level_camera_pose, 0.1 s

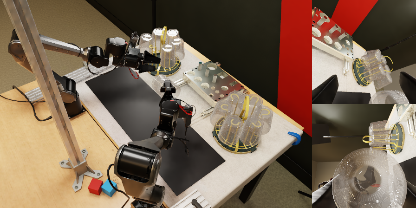R 44 748 759, 0 6 100, -1 100 -6, 75. L -2 730 894, 97 23 2, 21 -84 -50, 89. Camera 969, 0 74 68, 100 0 0
R511687440500506600499600494075 L499683473597523502521416450089

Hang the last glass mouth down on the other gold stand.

R511682440498500600500600500034 L491683459599506492505401486090
